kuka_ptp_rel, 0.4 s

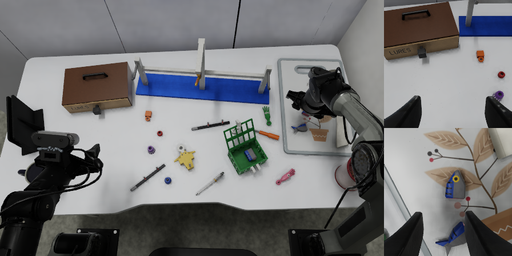R joints 0 106 -69 -14 43 37, 396 -324 78, 27 -13 -95, -47 -88 -1, 38. L joints 1 40 -31 -3 37 9, 223 291 222, 74 -8 -66, -11 -99 0, 61. Camera 3 -5 844, 40 4 -92, 0 -100 -4

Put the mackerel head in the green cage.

R: PTP_REL {A1 -0.53, A2 0.86, A3 -1.02, A4 0.04, A5 0.21, A6 0.73}
R: GRIP(39.4)
L: GRIP(59.9)
